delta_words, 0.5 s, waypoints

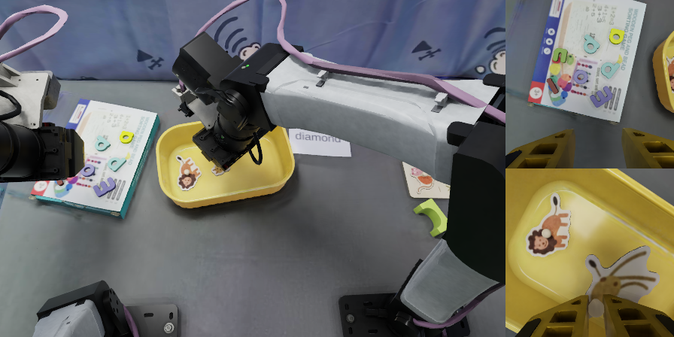R -35 530 293, -22 96 19, 70 2 71, 9. L -255 438 229, -2 91 42, 100 -1 6, 32. Camera 625, 3 90 44, 100 -3 0

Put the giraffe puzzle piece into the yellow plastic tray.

R left 27 up 3 away 6 tipaway 2 ccw 1 tipleft 1 close 9 L right 0 tipaway 0 open 1
